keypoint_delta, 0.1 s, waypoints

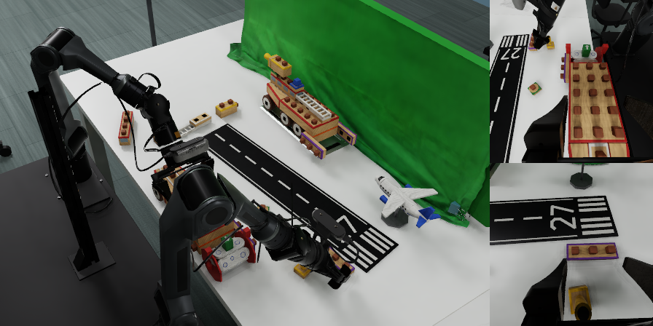R 191 966 730, 49 78 39, 62 0 -78, 99. L -123 879 863, 39 73 -57, -83 0 -56, 99. Camera 994, 0 67 74, 100 0 0

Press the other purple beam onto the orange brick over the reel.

R504499505500497506507495501 L500500500497500498505500503
